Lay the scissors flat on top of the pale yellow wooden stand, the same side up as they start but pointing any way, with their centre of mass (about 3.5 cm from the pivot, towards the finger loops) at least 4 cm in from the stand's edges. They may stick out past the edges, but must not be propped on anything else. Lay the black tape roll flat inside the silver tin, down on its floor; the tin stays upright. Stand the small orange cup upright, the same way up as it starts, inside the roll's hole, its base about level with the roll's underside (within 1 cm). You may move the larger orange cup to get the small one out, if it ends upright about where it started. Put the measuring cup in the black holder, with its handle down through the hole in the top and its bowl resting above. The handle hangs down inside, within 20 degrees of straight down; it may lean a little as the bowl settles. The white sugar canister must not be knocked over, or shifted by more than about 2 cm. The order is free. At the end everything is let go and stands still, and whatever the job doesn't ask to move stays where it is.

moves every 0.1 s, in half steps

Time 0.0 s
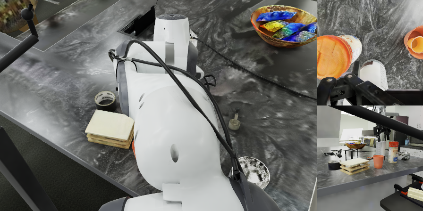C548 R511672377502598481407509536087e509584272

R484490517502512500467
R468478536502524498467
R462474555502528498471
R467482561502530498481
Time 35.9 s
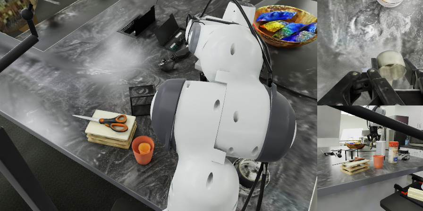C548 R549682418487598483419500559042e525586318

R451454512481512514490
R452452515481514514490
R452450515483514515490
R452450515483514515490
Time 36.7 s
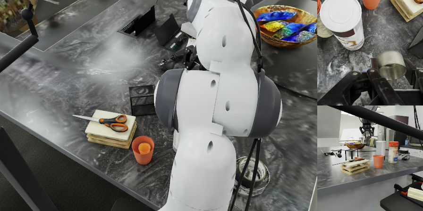C548 R527664423462585465433500574042e527592332

R440470516484512517490
R437474518484514517490
R437478518484514519490
R437478518486514520490
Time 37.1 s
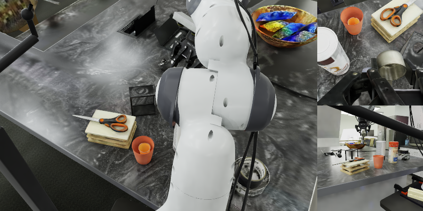C548 R515659426449577461439500579042e527596338

R435482517486514520490
R433484517486514518490
R433486517488514520490
R435486519488514520490
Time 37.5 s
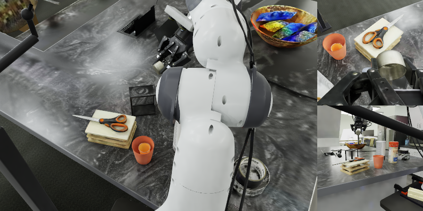C548 R500655429434563460448500586042e528599342

R463492511493510513490
R467496510494508509490
R463496511494508511490
R455496511493508513490
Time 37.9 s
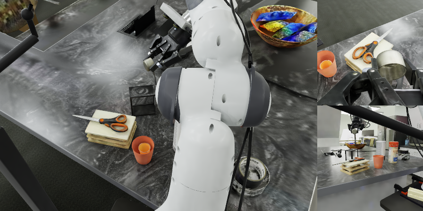C548 R493653431427556461453500588042e527599342

R476502509496506507490
R482500507497506505490
R483500505496506507490
R479502504496506507490
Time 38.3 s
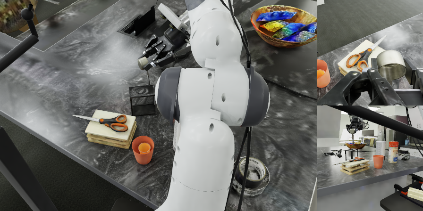C548 R488653433423551462456500590042e527599343

R483504505497504505490
R485500505497504504490
R485502505497504504490
R487504505499504506490
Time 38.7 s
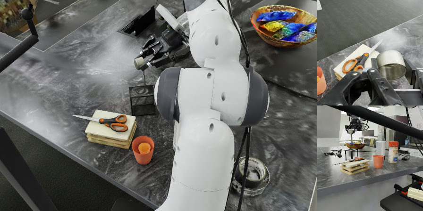C548 R484654433420547463459501591042e527599343

R487502503499502506490
R493502503
hold
hold
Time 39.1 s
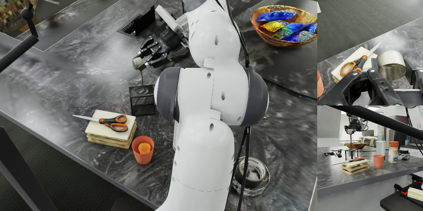C548 R483654433419546464459500591042e527600343

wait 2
R496528501
R490554498
R491574496
R496572497
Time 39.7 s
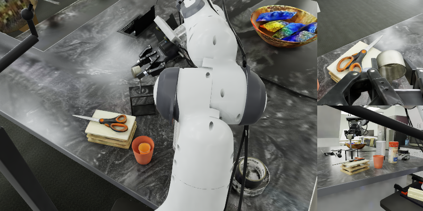C548 R481665433419545464459500591042e526601345

R502538500
R506534501
R508536502
R508546502
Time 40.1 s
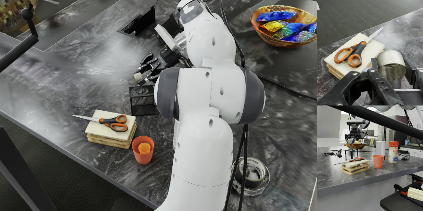C548 R482673434419545464459500591042e527602346

R504530501
R502518500
R502516498
R502524498
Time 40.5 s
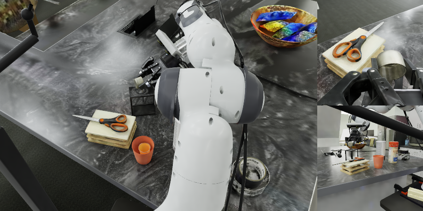C548 R483677434419545464460500591042e527604348

R500522500
R502514500
R502510500
R500514498
